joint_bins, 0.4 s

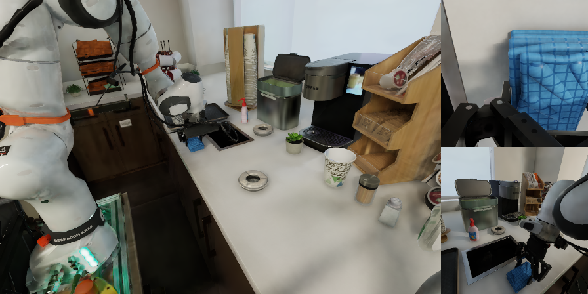R joints -6 16 39 -139 28 163 -86, 435 319 20, 2 38 -92, -100 3 -1, 68. Camera 202 -547 484, 34 80 -49, 90 -43 -9

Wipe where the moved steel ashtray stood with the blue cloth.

110 129 122 134 125 115 110 81
